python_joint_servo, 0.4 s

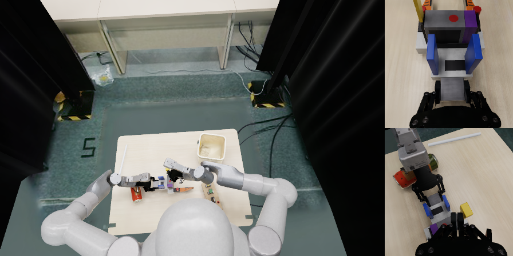R joints 58 31 -81 -109 70 42 -11, 374 116 171, 29 70 -66, 92 -39 -2, 2. L joints -72 61 120 -79 -49 -23 -46, 351 213 27, 2 -77 -64, -100 -2 1, 36. Camera 48 -8 1299, 46 -1 -89, -6 -100 -2
right.servo_j([1.009, 0.535, -1.409, -1.907, 1.216, 0.736, -0.199])
right.gripper.move(0.002)
left.servo_j([-1.256, 1.071, 2.095, -1.375, -0.850, -0.401, -0.800])
left.gripper.move(0.036)

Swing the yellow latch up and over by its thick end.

right.servo_j([1.074, 0.495, -1.413, -1.747, 1.172, 0.703, -0.067])
right.gripper.move(0.003)
left.gripper.move(0.000)
